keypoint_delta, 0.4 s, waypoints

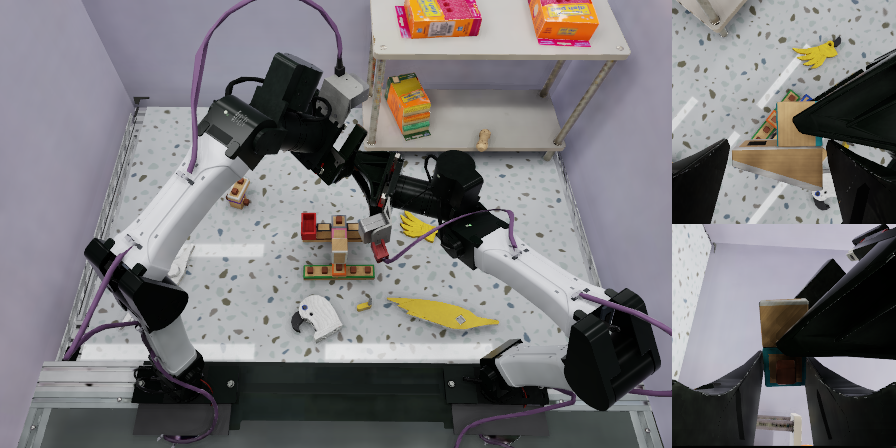R 32 645 490, -94 4 32, -5 -100 -1, 31. L 0 637 495, 59 67 45, 64 -4 -77, 80. Camera 961, 0 87 49, 100 -1 0

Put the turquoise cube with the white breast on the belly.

R501498500498468500502530500 L470464474504498497497499503
